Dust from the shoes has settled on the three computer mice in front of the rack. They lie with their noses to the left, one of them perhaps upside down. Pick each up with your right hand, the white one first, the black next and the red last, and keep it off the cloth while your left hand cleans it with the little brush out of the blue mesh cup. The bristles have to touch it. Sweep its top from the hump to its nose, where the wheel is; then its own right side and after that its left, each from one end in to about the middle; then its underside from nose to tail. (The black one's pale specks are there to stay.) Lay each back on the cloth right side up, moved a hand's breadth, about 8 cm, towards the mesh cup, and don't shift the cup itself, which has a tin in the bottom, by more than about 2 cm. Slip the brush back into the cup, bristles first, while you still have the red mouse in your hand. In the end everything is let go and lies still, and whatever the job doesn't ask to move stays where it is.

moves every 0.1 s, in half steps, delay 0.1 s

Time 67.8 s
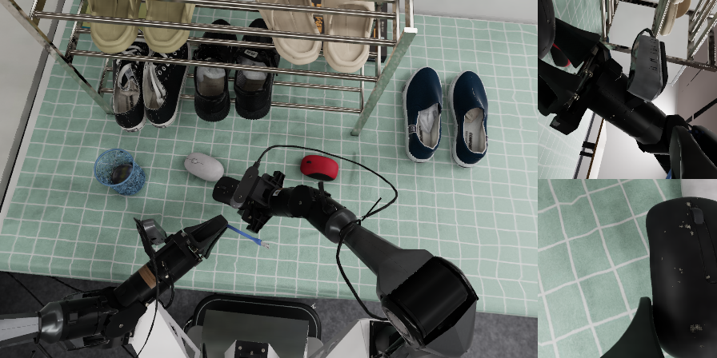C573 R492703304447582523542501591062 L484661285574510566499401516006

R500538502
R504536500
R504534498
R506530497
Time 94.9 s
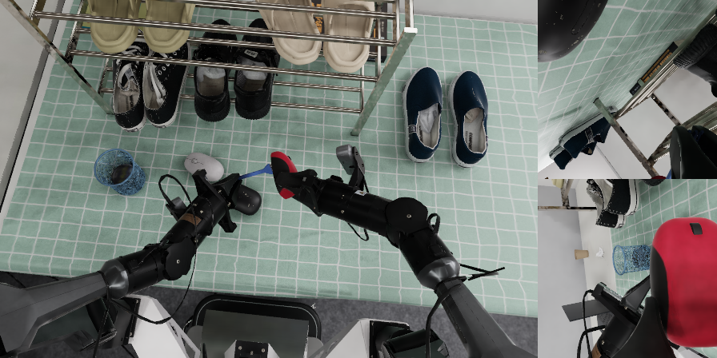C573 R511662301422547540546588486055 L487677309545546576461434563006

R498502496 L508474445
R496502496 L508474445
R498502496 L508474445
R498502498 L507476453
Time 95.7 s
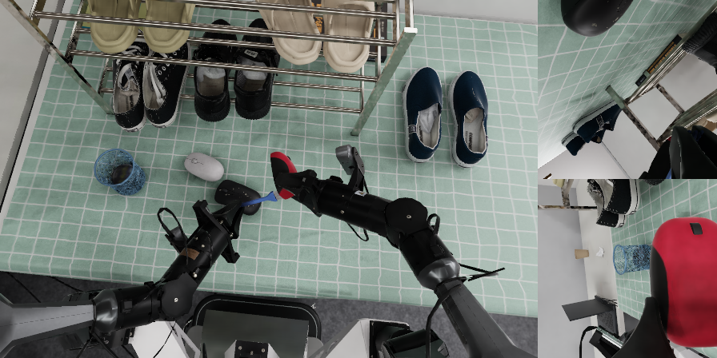C573 R510662301421547540546588486055 L488673295545545577461433562006

L476502487
L477504491
L479504494
L477504495
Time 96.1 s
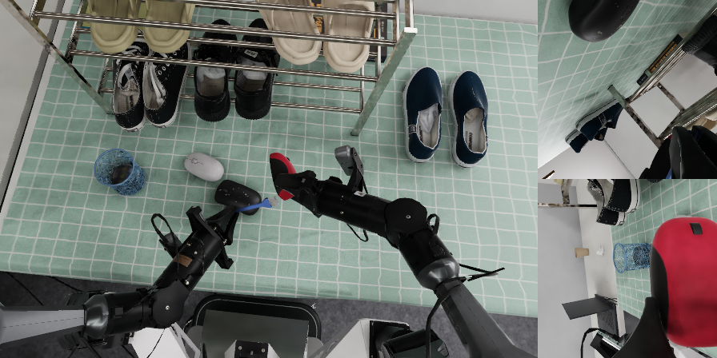C573 R510662301421547539546588486055 L486674293546544577461432563006

L479502494
L479502494
L481502496
L486500498
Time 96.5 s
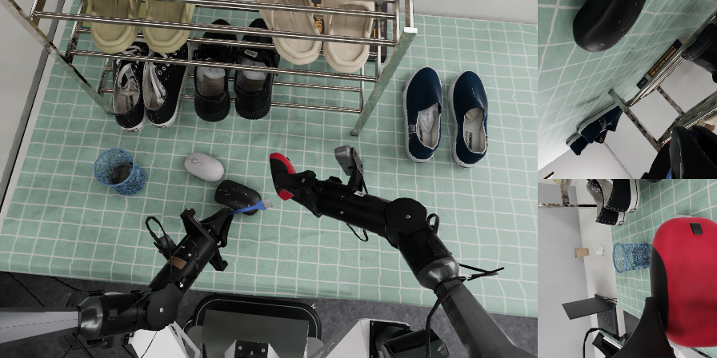C573 R510662301421547539546588486055 L483676292546545577461433563006

L492496499
L494494499
L494494499
L494494499
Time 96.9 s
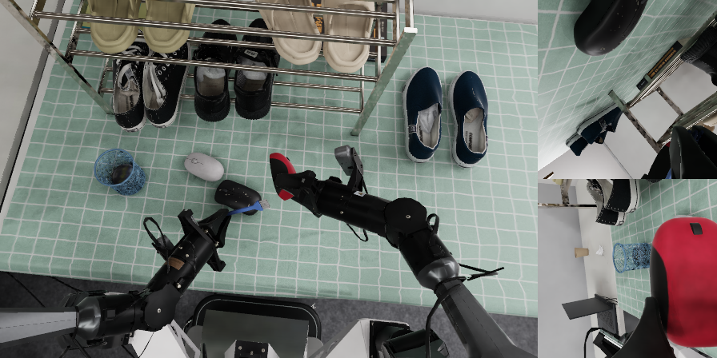C573 R510662301421547539546588486055 L482676292546545577460433563006

L496496498
L496496498
hold
hold
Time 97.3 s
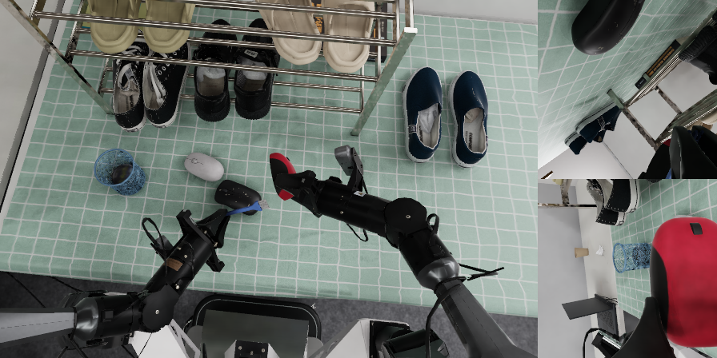C573 R510662301421547539546588486055 L482676292546544577460432562006

hold
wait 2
R500500500521488490490 L500500500512512521496
R500500500542476479490 L500502500527524543496
R500500500569462466490 L500502500545540573496
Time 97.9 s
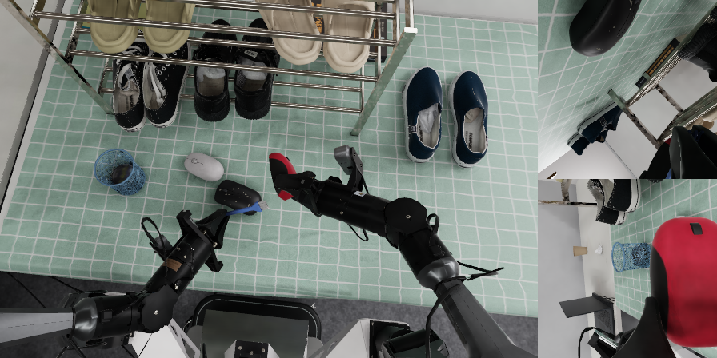C573 R510662301421547539549587492055 L481675292546544577466428561006

R500498500584452458490 L502500500555550590496
R500500500593446455490 L502500502562556602496
R500500500595444453490 L502500500564558605496
R500498498597444453490 L502502500564558605496
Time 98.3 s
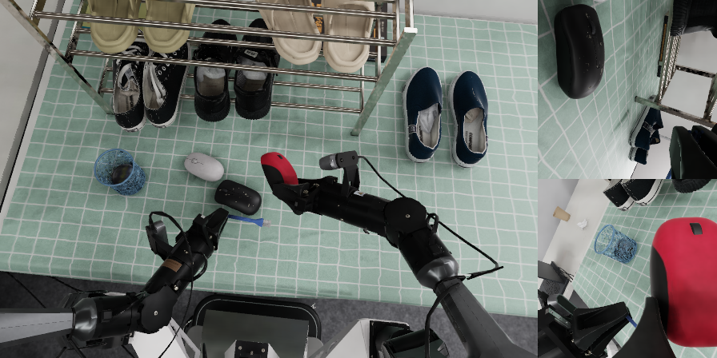C573 R510663301421548539562560551055 L482675292546543577530410532006

R500496498597444453490 L502502500564558605496
R504512514564456460490 L499500522543544580496
R507530529531470468490 L495498547524528554496
R513548543507480473490 L487494564510520535496
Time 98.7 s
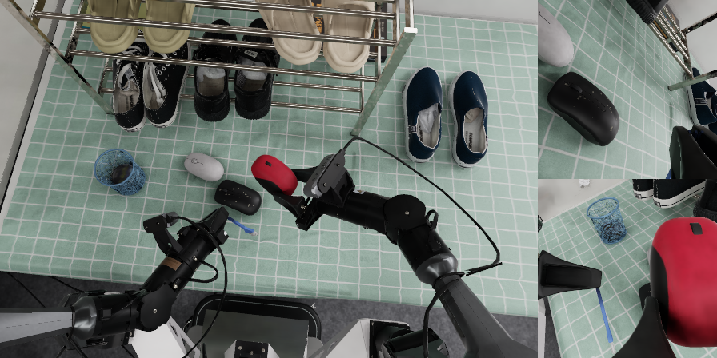C573 R511664302422549539554521582055 L481676293545544577572430498006

R518558548501482472490 L482486571505518530496
R517558544499482472490 L480484569507518529496
R521560544497482472490 L473482565507520529496
R523562544497480472490 L465480564507520529496
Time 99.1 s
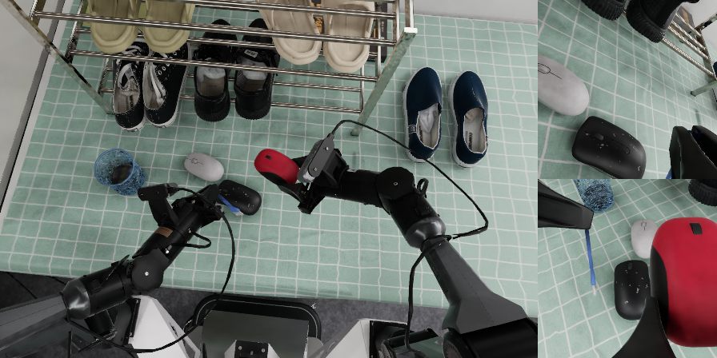C573 R513674311427561531547512587055 L476675305543550576583445490006

R525558541497482476490 L462478559507520527496
R527558539497482476490 L456476553505520528496
R527560539497480474490 L447474550503522528496
R526558537497480476490 L449474544503522526496
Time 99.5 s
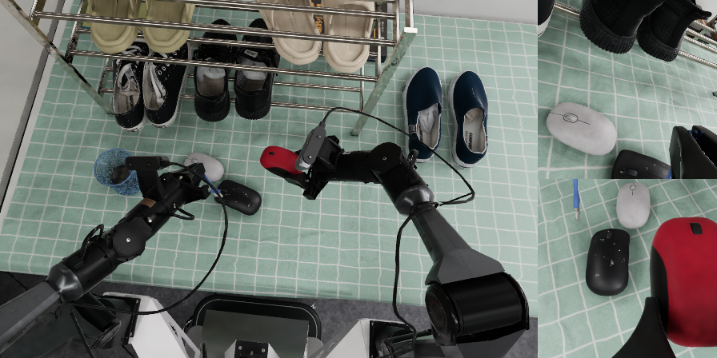C573 R517684318434571523539507592055 L468673315541554573589459480006

R524548530496482480490 L444470539503522526496
R521540524496486484490 L440468535503524526496
R518534520496488486490 L435466534501522524496
R513520511499494490490 L433466528501524524496
